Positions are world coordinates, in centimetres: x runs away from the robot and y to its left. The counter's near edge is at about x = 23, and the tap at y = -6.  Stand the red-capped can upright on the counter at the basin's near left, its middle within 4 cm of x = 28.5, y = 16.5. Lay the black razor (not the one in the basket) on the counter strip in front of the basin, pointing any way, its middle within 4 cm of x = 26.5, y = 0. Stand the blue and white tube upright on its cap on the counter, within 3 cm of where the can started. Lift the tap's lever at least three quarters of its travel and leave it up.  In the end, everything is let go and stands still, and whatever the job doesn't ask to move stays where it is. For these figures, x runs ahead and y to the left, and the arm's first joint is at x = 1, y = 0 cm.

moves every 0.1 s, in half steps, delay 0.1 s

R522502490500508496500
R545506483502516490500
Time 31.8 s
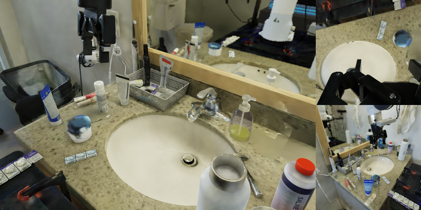C535 R464566386492597476438514577087e421457300

R589510463502530479500
R623514448503542472500
R648516435504552465500
R661516429505556463500
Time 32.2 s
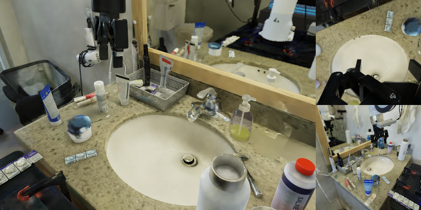C535 R476568381497597477451518585087e422457300

R664516426506558460500
R664514426506560460500
R665516428506560460500
R664520430505562461500
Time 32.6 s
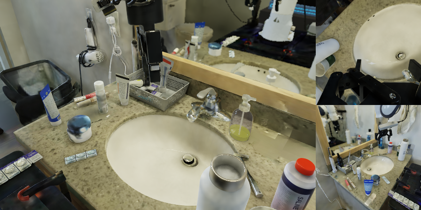C535 R498570372508597479478522595087e424457299

R667522433505562461500
R668524435505560461500
R672522440505560461500
R677522440505560463500
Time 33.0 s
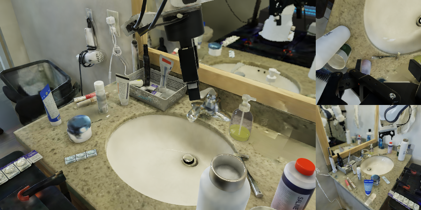C535 R525573358523595477517520597087e431457302

R678524442505560463500
R676530442505560463500
R660546447504556465500
R647560451505552467500
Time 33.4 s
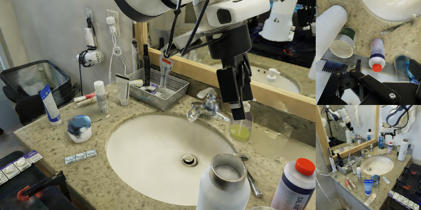C535 R549576347532590471548511587087e442460306

R613564463503542472500
R586562473503534477500
R554540489502520484500
R535518500502512490500
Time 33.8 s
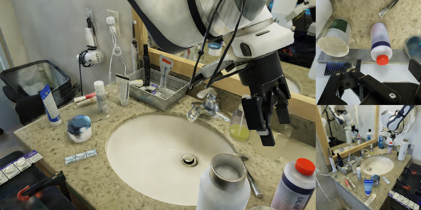C535 R563585340536586465566503575087e454465311

R524502505501504493500
R519494505
R516492502
R514494502
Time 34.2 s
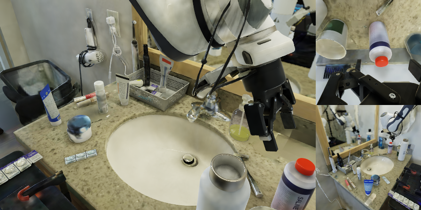C535 R565587340537586464568501573087e457466312

R512496501
R507500501
R504502500
R503504501
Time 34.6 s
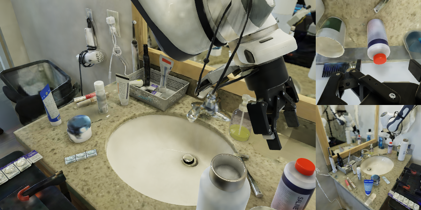C535 R567586340538585464569500573087e457466312

hold
hold
hold
hold
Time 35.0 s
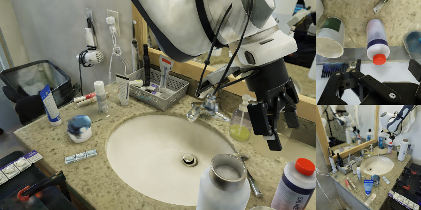C535 R567587340538585464568500573087e458467313

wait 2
R506514493
R511530486
R524556476
R532578468
R539590465
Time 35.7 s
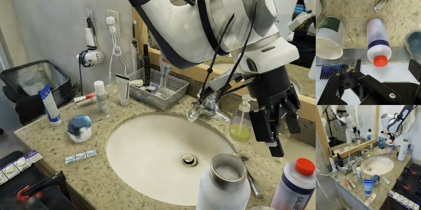C535 R568590339539585464568500573087e459467313

R544594465
R540582472
R536566478
R525540487
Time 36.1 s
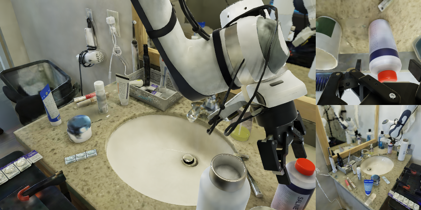C535 R573604333538585463568501573087e468473316

R515518495
R511504500
R506498499
hold
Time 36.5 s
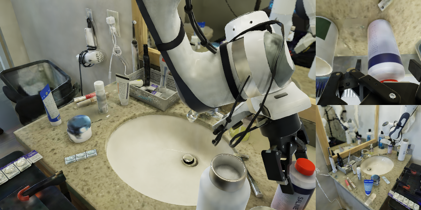C535 R576608332538585463568501573087e471476317

hold
hold
hold
hold
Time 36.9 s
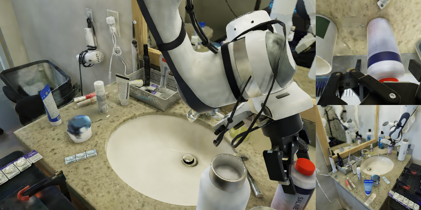C535 R576607332539585464568500573087e471476317

R497502503
R497500503
hold
hold
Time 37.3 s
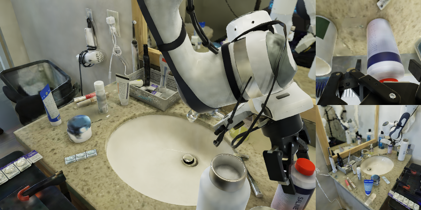C535 R576608332539585464568500573087e471476317

hold
hold
R499500498498502501460
R497500499498502501460
R497500499498502501460
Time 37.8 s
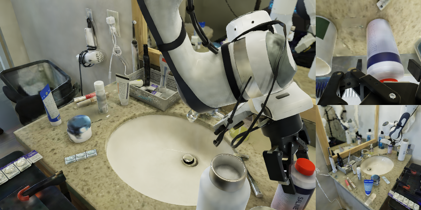C535 R576608332539585464568500573079e471476317

R499500498498502501460
R499500498498502501460
R499500498498502501460
R495476502498502501460
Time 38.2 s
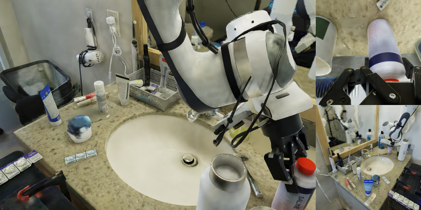C535 R576607332539585464568500573062e471476317

R490454507500500500460
R466424517
R443400525501496502490
R388410534501488502490
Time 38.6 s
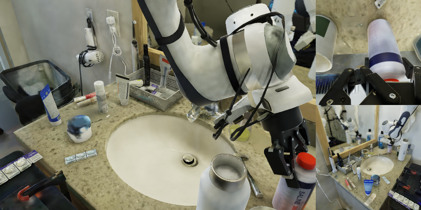C535 R576603334539585463569500572062e469474316

R343432541499480503490
R306456541500474504490
R289470538499472503490
R288474534500472500490
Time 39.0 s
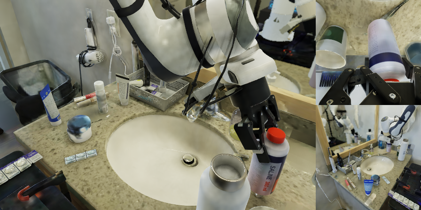C535 R558595342541585467563500578062e456466313

R292474535502472499490
R295474536502472499490
R299474534502472499490
R301474535501472497490
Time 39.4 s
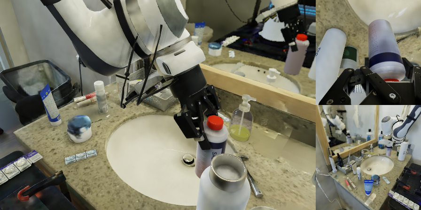C535 R529594350544585472551502586062e440460307

R302474532501474497490
R304474532503476497490
R306474531503476497490
R309476532503476497490
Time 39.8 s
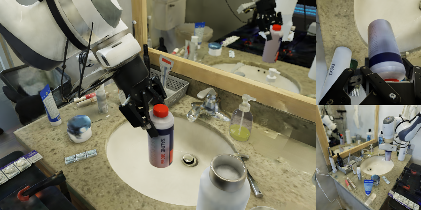C535 R501593359548585478539502592062e425457300

R312476530504474498490
R315478531502474499490
R318480532502474499490
R321480535502476499490
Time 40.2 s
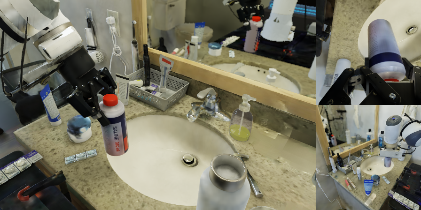C535 R472591366550585485526502597062e414457291

R322482537504476498490
R325488540502476499490
R329492543502476499490
R364524538501482502490
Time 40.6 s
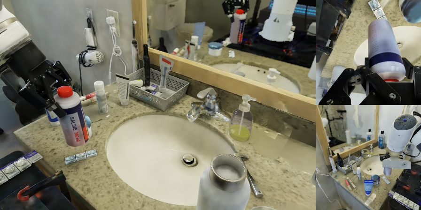C535 R445590372553585493513500599062e410458285

R396556532499490503490
R441582519
R469594518496500506490
R486588517497500508490
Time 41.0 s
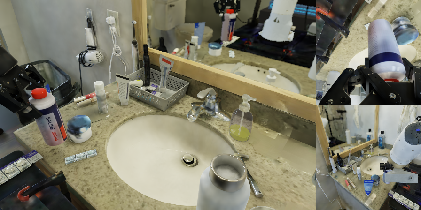C535 R431595375555583498506499600062e410458292

R492576517499502507490
R491556515499502507490
R489542516
R490526513
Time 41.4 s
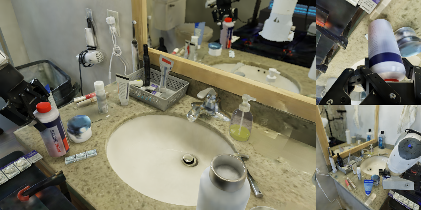C535 R430605376554584496507501600062e414458306

R492514512
R493508510
R495506509
R495504509
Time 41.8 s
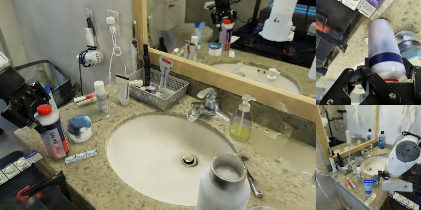C535 R430607376554584495507502600062e416458310

R495504509
R497504508
R498504505
hold
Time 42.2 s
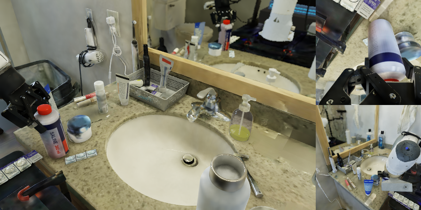C535 R429607377553585496506501600062e416458310

hold
hold
hold
hold
R500498500502500499526
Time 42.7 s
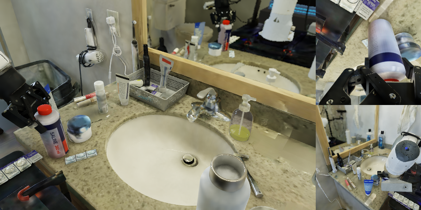C535 R429608378552585496506501600062e416458310

R500498500502500499526
R499498498500500500526
R501498497500498500518
R488480499500498500509
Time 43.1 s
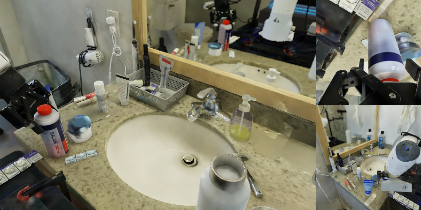C535 R429608378552585496506500600082e416458310

R476460500
R459430501
R447402499
R437388517
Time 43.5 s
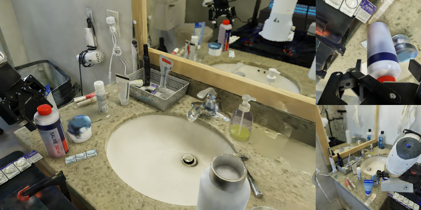C535 R425604379551586496507500600087e414458306

R429384533
R424408571497498499500
R421436603495498502500
R423468619492500506500
